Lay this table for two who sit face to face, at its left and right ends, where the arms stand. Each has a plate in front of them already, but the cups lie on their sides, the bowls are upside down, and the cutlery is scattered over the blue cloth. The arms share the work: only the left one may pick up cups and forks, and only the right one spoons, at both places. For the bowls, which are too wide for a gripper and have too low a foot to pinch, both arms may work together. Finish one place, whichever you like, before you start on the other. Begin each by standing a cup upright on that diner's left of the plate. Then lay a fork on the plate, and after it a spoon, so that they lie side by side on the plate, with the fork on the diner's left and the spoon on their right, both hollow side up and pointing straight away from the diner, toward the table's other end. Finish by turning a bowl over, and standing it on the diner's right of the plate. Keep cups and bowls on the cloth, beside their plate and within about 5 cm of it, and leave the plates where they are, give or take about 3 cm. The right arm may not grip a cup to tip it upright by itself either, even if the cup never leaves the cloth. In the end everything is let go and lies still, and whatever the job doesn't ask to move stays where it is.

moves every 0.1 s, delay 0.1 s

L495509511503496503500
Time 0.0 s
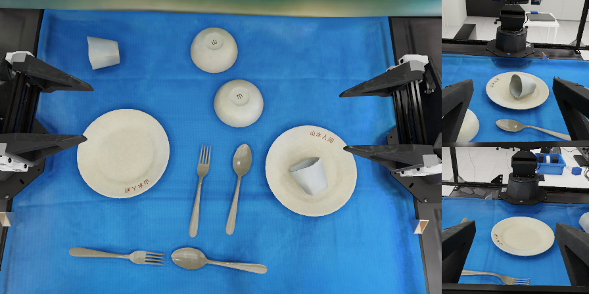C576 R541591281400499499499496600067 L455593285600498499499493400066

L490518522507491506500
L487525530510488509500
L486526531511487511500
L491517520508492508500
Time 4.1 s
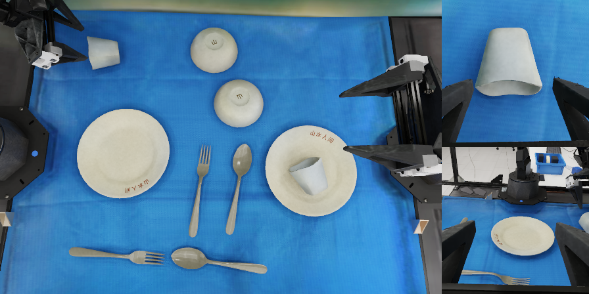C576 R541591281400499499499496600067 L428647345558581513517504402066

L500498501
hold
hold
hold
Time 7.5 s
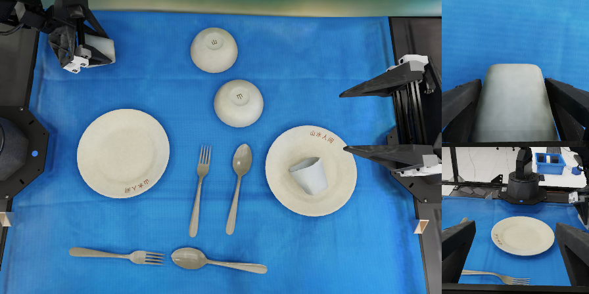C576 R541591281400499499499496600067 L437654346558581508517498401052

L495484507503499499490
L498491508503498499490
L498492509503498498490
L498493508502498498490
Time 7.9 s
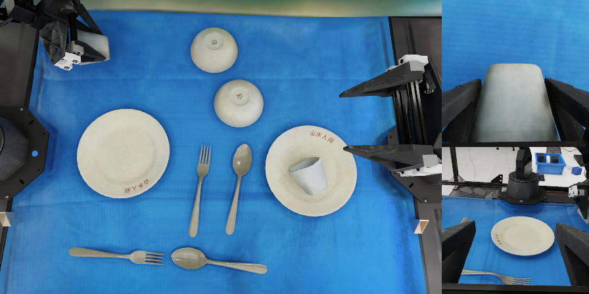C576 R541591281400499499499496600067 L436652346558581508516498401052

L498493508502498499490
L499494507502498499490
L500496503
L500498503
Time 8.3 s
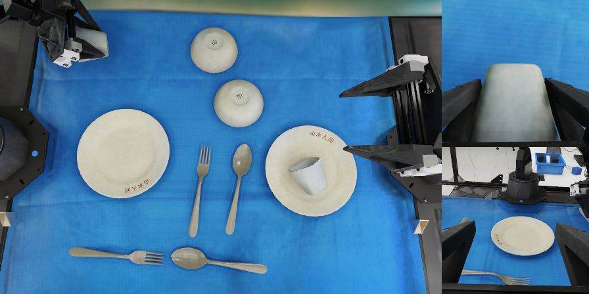C576 R541591281400499499499496600067 L436651347559580510517500402052

L500499502
hold
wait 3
L504502495499500508490
L507504489498501515490
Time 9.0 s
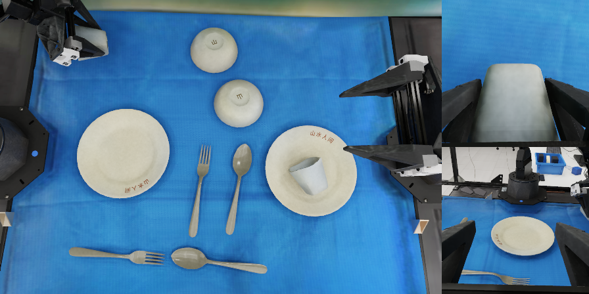C576 R541591281400499499499496600067 L435651348557582511521499402052

L512504485499504520490
L512504485499506521490
L510504488499506522490
L508505489499505522490
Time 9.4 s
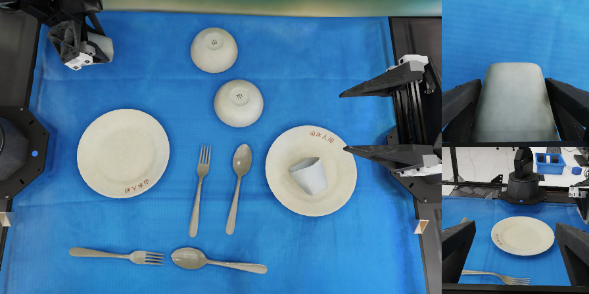C576 R541591281400499499499496600067 L439652344536593507520500402052

L507505489499505523490
L506506489498505523490
L506505490498505523490
L506505491498505523490
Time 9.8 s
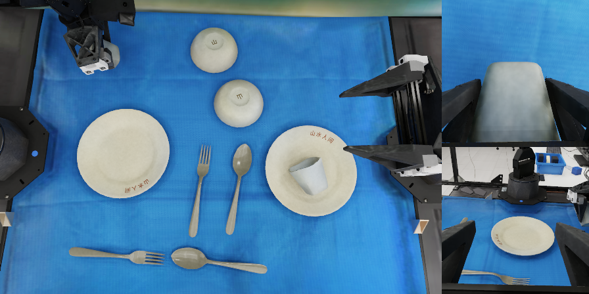C576 R541591281400499499499496600067 L442653340510599503518501402053

L506504491498505522490
L506504490498504522490
L506505490498503523490
L506504490498504523490
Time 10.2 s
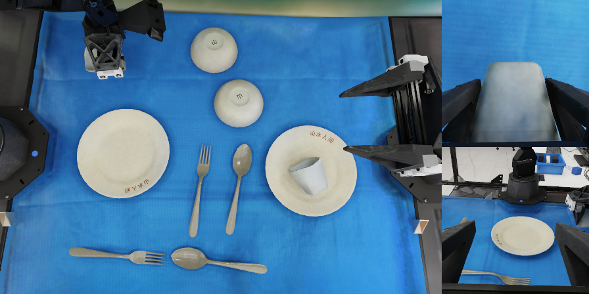C576 R541591281400499499499496600067 L444655337485599499516501401053

L506504489497504522490
L506504490498504522490
L506505489498503523490
L506505489498503523490
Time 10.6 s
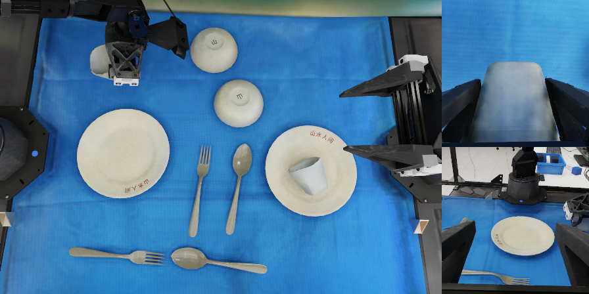C576 R541591281400499499499496600067 L446656333459591496513501401053

L507507488498503522490
L507508488498503521490
L505506491499502514490
L503507494500502507490
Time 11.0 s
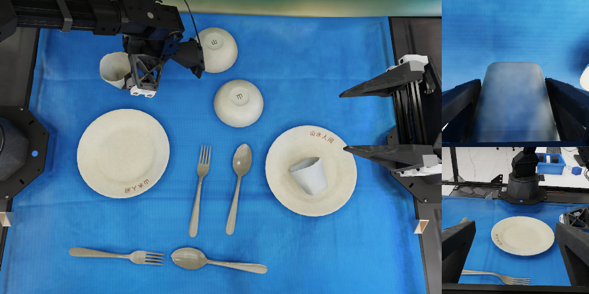C576 R541591281400499499499496600067 L449659330441581494511500401053

L502508497501501503490
L501509498
L501506498
L500505498
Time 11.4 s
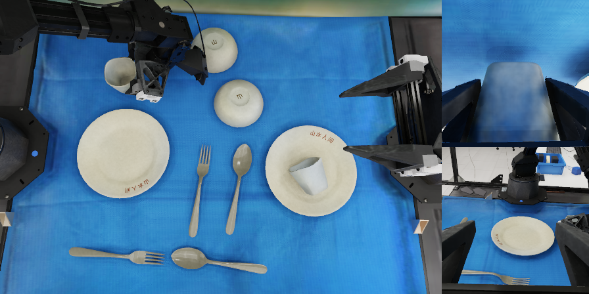C576 R541591281400499499499496600067 L450663329438578493512500401053

L500506498
L500506498
L500506498
L499506498
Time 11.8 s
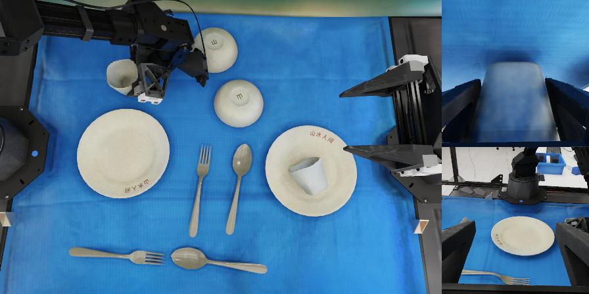C576 R541591281400499499499496600067 L450665329439579493512501401053

L499504499
L499502498
L499500498
hold
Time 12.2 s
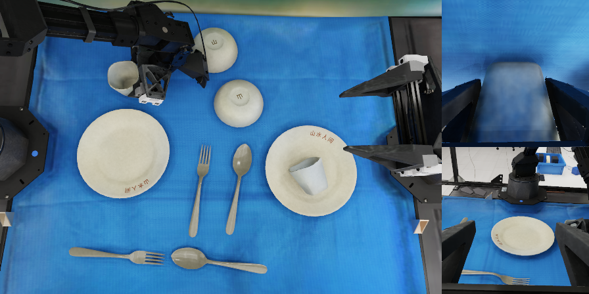C576 R541591281400499499499496600067 L450666329439579494512501401053

L499500498
L499500498
L498500498
L498501498
L497501499
L497500500
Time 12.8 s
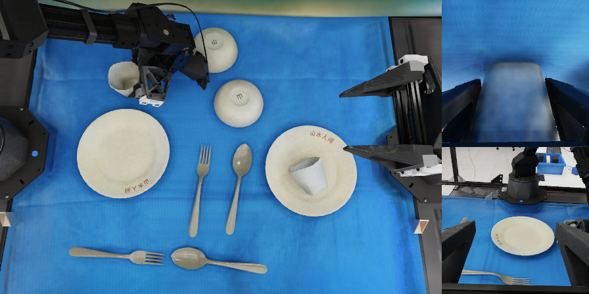C576 R541591281400499499499496600067 L450666328438578495510502401053

L498500501
hold
hold
hold
L500500500500500500514
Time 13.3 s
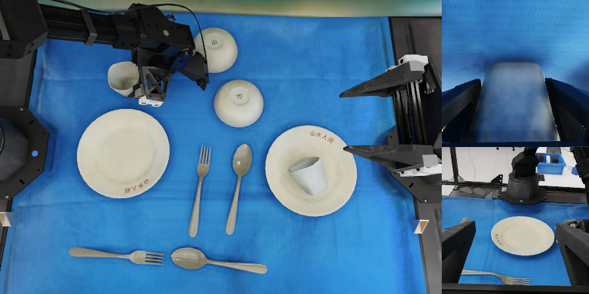C576 R541591281400499499499496600067 L450666328438578495510502401053

L500500499500500500514
L501499500500500500511
hold
L505497501
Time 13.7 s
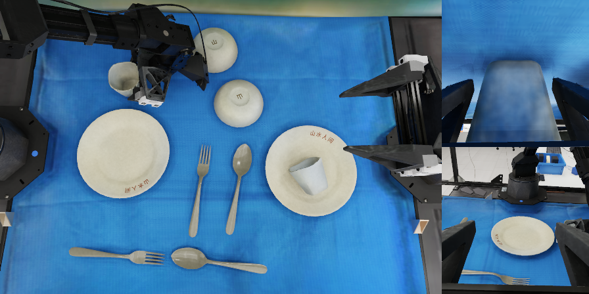C576 R541591281400499499499496600067 L450666328438578495510501401065

L507496500
L512493502
L516491502
L520488502
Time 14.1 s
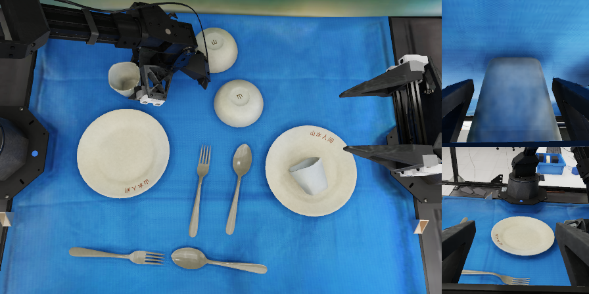C576 R541591281400499499499496600067 L452664329437577494511501401065

L523487502
L526478499
L530470495500501497500
L521458484500502493500
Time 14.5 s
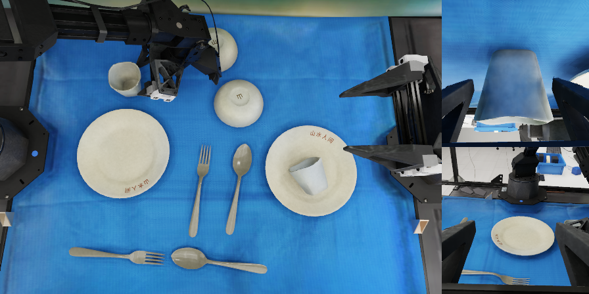C576 R541591281400499499499496600067 L459658328437578494511502401065

L512449474500503490500
L504445464501503486500
L497448457501503485500
L495464456501503486493
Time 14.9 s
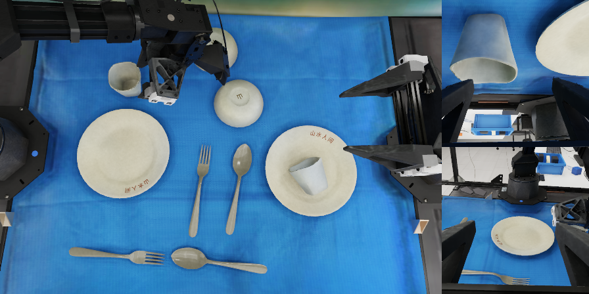C576 R541591281400499499499496600067 L461642317447584496508500400065

L494478457500503487493
L494485458500503487500
L494490458500502487492
L494494458500502487493
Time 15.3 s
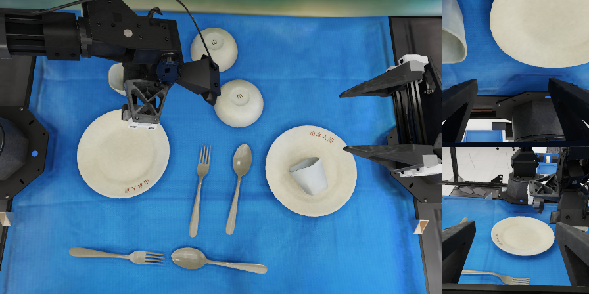C576 R541591281400499499499496600067 L458637304457590497506500400057

L495497458500503487500
L497498472500502492500
L497498472499502491492
L496498468499501490492
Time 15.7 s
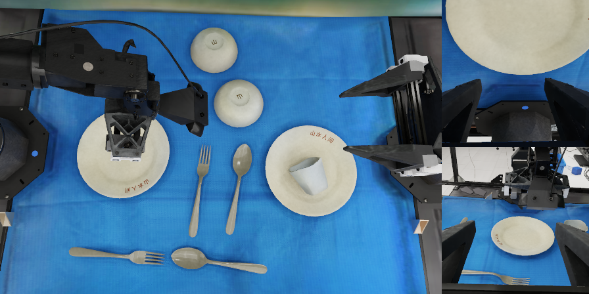C576 R541591281400499499499496600067 L456636291468595499503499400049

L496498460500503487500
L498499471500503491500
L498498471499503491492
L496499468499501490492
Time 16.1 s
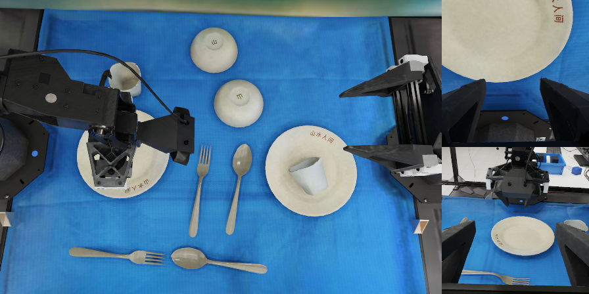C576 R541591281400499499499496600067 L454636280479598499500499400041

L495499459500502488500
L497499469500503492500
L498499471499503492500
L497500469499501490500
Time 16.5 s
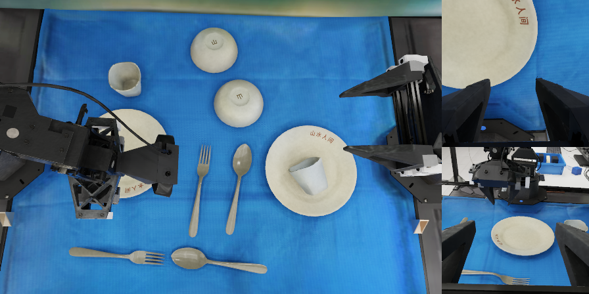C576 R541591281400499499499496600067 L452636269489599500499499400037

L495500459499502489500
L497499470500503492500
L497503472500503492500
L497507470500502491500
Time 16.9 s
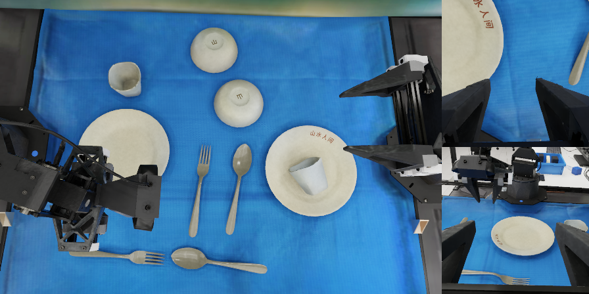C576 R541591281400499499499496600067 L449636258498600500497500400037

L496508460499503489500
L498505471499503493500
L498510475499503494500
L499514477500501493500
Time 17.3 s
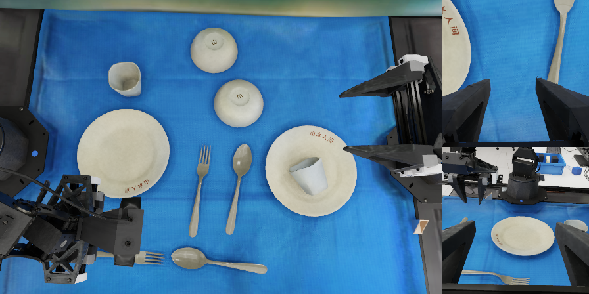C576 R541591281400499499499496600067 L448638248507600499495499400037

L498518474500502493500
L498517475500503495500
L500511486500502497500
L501510490500501497500
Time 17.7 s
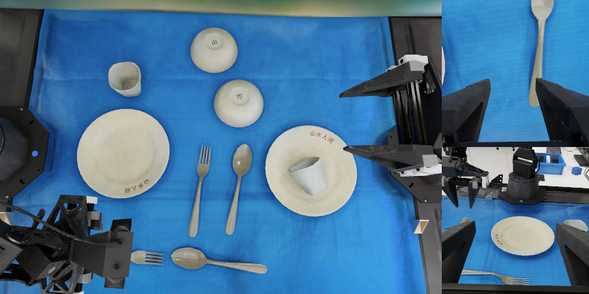C576 R541591281400499499499496600067 L446643240513599498494499400037

L500510490
L500510489500502498500
L500509490
L500508491500501498500
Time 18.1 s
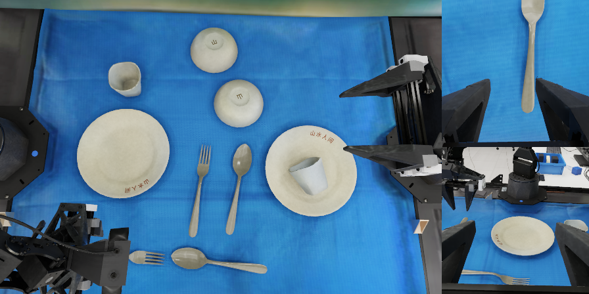C576 R541591281400499499499496600067 L446646238515599498493499400037

L500508491
L501508491500501498500
L500508492
L501506494
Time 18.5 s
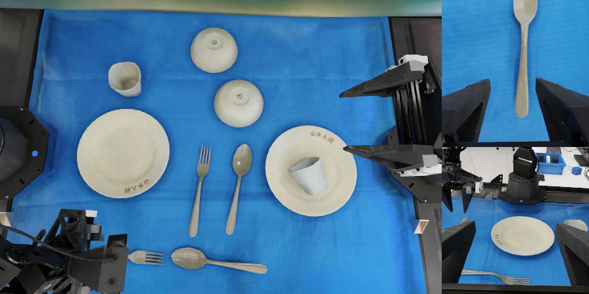C576 R541591281400499499499496600067 L446648235517599498493499400037

L501504496
L501502498
L501502497
L501502498
L502502498
L501501498
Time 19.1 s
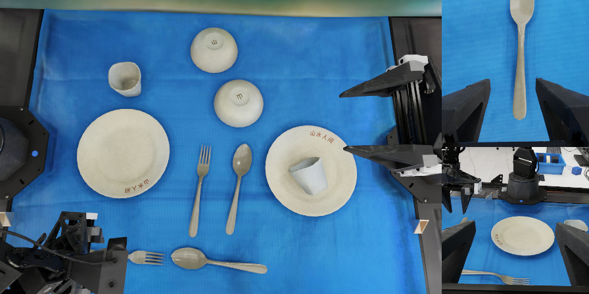C576 R541591281400499499499496600067 L446649235517598498493500400037

L501501498
hold
hold
hold
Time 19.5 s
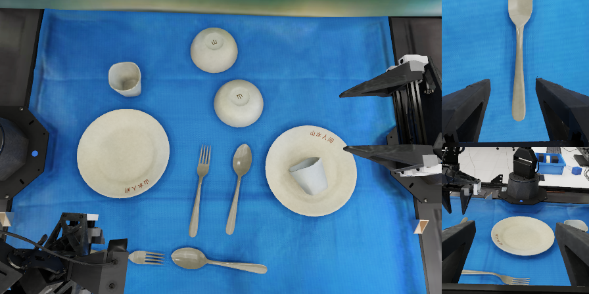C576 R541591281400499499499496600067 L446649235517598498493500400037

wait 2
L501507498
L501514495500501499500
L501520495
L500524496
L499525499
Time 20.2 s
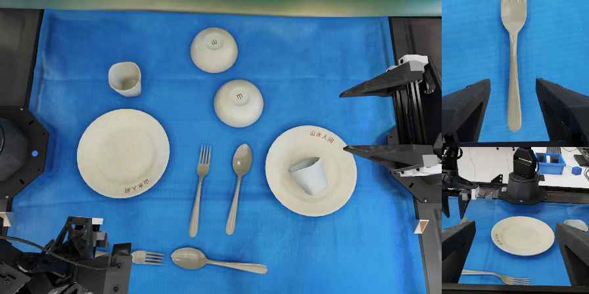C576 R541591281400499499499496600067 L447654233519598498492499400037

L499525500
L499522501
L499521501
L499517502
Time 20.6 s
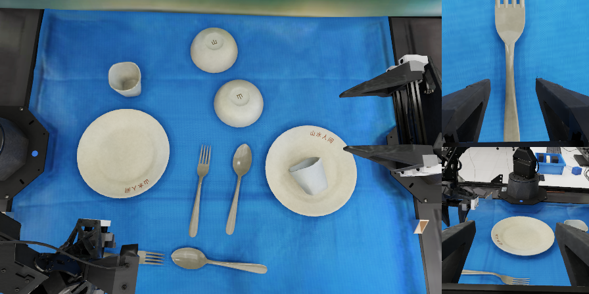C576 R541591281400499499499496600067 L447662232519598498491499400037

L499514502
L499511502
L499508502
L498505503
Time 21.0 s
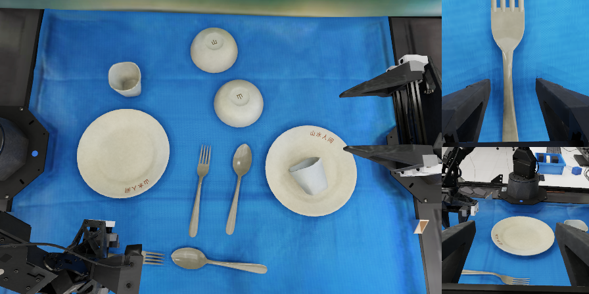C576 R541591281400499499499496600067 L448666232519598498491499400037

L498502504
L497502504501500501486
L498501503501500501486
L498501504501499501492
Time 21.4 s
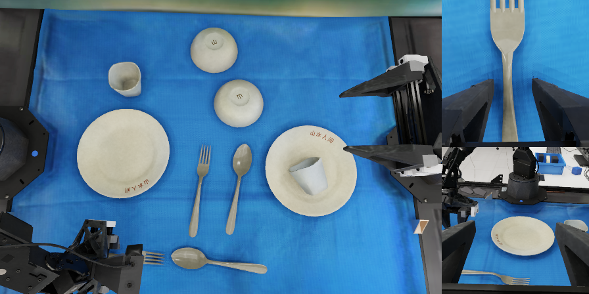C576 R541591281400499499499496600067 L447666232519598498491499400024

L498501503
L499500502
hold
L500500501500500500476
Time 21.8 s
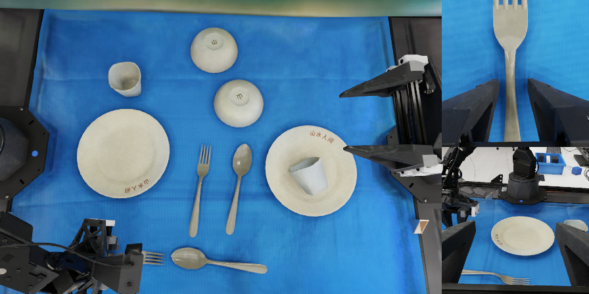C576 R541591281400499499499496600067 L447667232518598499491500400023

L500500500500500500476
L500500500500500500489
L501499500500500500494
L500500500500500500494
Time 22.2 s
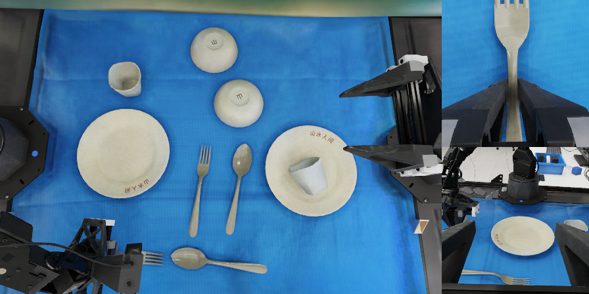C576 R541591281400499499499496600067 L447667232518598499491500400006

L501500500500500500494
L501499499
hold
L501496500
L501492499
L501483499
L503474498
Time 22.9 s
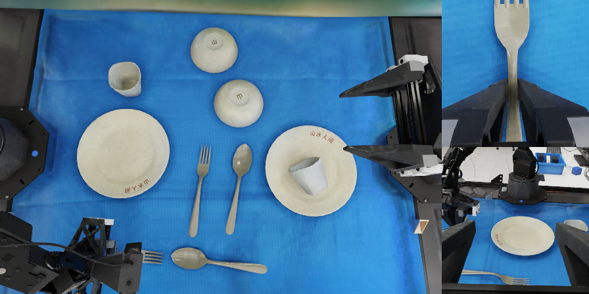C576 R541591281400499499499496600067 L446666233516599500492502400006

L504466496
L505462495498500498494
L505473496
L504484496
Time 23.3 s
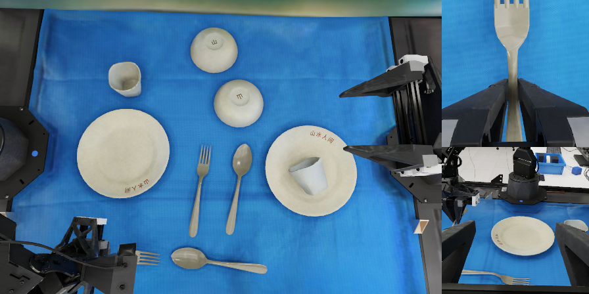C576 R541591281400499499499496600067 L446657233516599500492502400006

L504492496
L505493496
L505493496
L505493496
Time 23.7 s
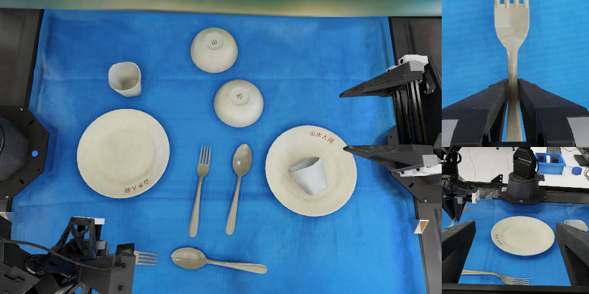C576 R541591281400499499499496600067 L446656233516599500492501400006

L504495497
L502497498
L501498499
hold
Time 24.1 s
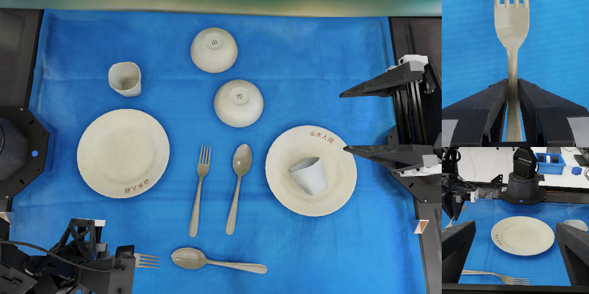C576 R541591281400499499499496600067 L447654232517598499492500400006

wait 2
R496508499504499495492 L499500515
R491516497507499490492 L497500530
R489516497507499489495 L495502535500498502494
R490513497507499490492 L494504538501497503494
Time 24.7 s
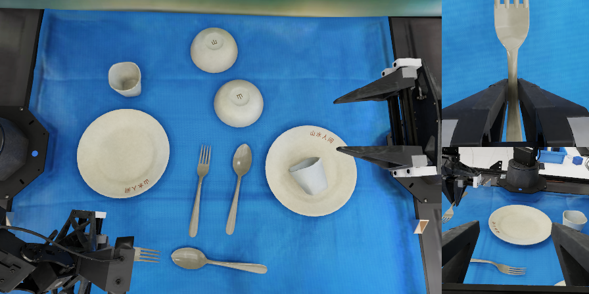C576 R539596281400509499498490599060 L447653239519598498491500400006

R490512497507498490493 L492505540501498503494
R490512497507498490500 L491505545501497504494
R492506498505498494500 L492505531501497503494
R493505497506498494492 L491505532501497503494
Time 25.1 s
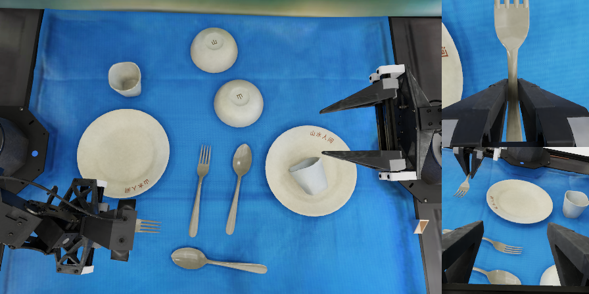C576 R536602280402521498494482598053 L447653252517598499494500400006

R492506497507497492492 L489506535501499504494
R490509497508496490495 L490506543500497504494
R492504498506497494500 L491507532500497504494
R493504498505497494492 L491506531500496504494
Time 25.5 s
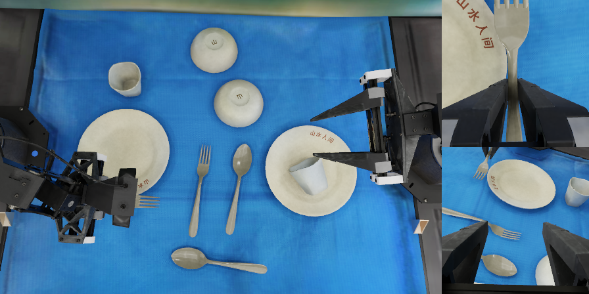C576 R534605279405531497489476596045 L446653262516599499494500400006

R492504498506496493492 L489506534501498505494
R491508497507495490500 L489506542501497505494
R493504499504496494500 L490506530500497504494
R493504498503495493500 L490507528500497504494
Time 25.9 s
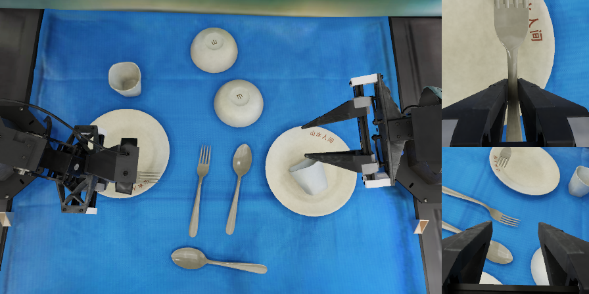C576 R532610279409542497482468593038 L445652276514599500497500400006

R492506498504494492500 L489508532500498505494
R491508498503494491500 L488508537500497505494
R489509499502495489500 L488512536500496505494
R488511499504494487500 L488515533500497504494
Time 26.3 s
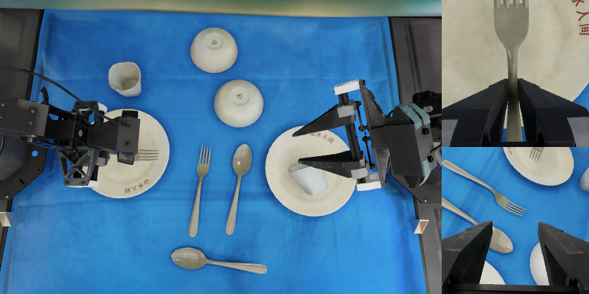C576 R530614277416554493469464588038 L444653287512599501498501400006

R488513498506490486500 L489520523499498504494
R488514499507488486500 L491524515499498504494
R487514499505488486500 L492524505499499504494
R487513498504488487500 L492522500499499503494
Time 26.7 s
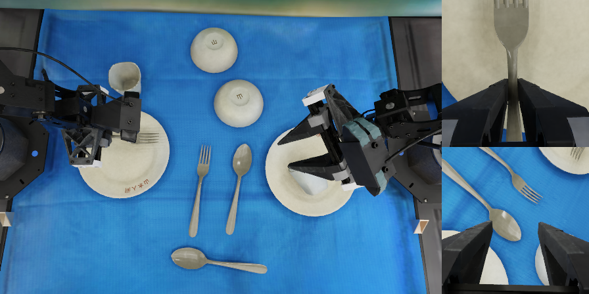C576 R526622276430570487449464578038 L443658294512599501499502400006

R487513498502486487500 L492519499499499503494
R487513498501485488500 L491517499499499503494
R487513499499485488500 L491513499499499504494
R487513497498485489500 L491510499499499504494
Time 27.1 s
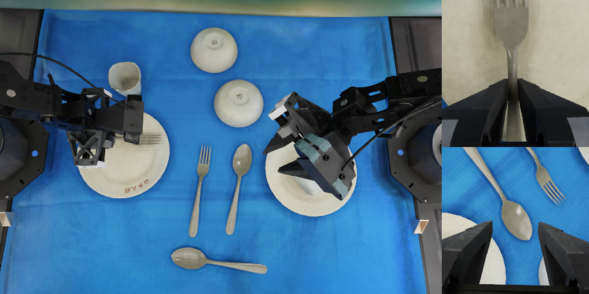C576 R522630275447582477429472565038 L443661294512599501499502400006

R486513497497484490500 L491508498499500504494
R486513497496483491500 L491508498499499504494
R486514497493483492500 L491508498499499504494
R486514498492484493500 L491508498499499504494
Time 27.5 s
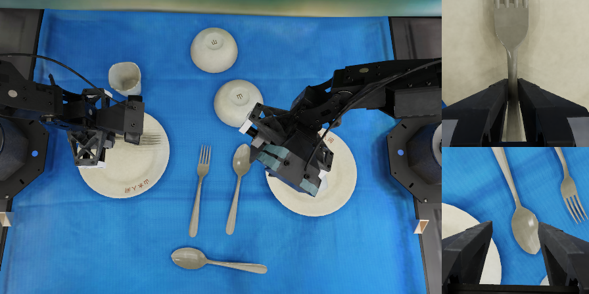C576 R518638273465587465413485547038 L443662294511599501499501400006

R486513498491485495500 L493506498
R486510498491486496500 L496504499
R489506497492489498500 L497502499
R490503498494492499500 L498501500
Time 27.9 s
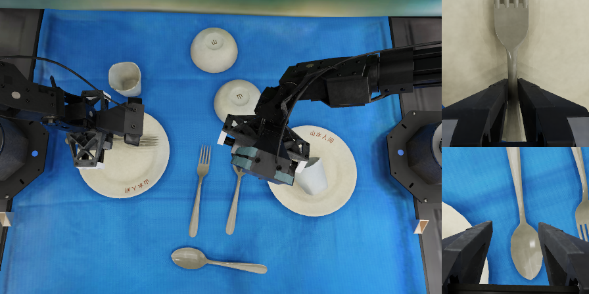C576 R515645272479586453406495533038 L441663294509600501499501400006

R491499499495494500500
R492498499495495501500
R493497500496496501500
R493497500496497501500
